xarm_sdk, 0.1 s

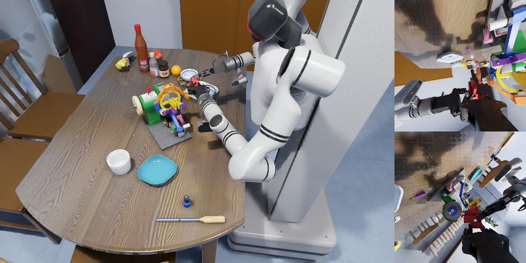R 302 -172 221, 83 54 -9, -37 68 64, 32. L 297 -132 206, 40 -90 -16, 91 38 14, 22. Camera 158 725 807, 11 -70 -71, -99 -15 -1
right.set_servo_cartesian([301.6, -172.3, 221.2, 98.4, 50.1, 129.7])
right.set_gripper_position(423)
left.set_servo_cartesian([297.2, -132.3, 206.3, 138.0, 77.7, 71.1])
left.set_gripper_position(287)

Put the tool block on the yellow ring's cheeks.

right.set_gripper_position(581)
left.set_servo_cartesian([297.2, -132.4, 206.3, 137.7, 77.7, 70.8])
left.set_gripper_position(0)
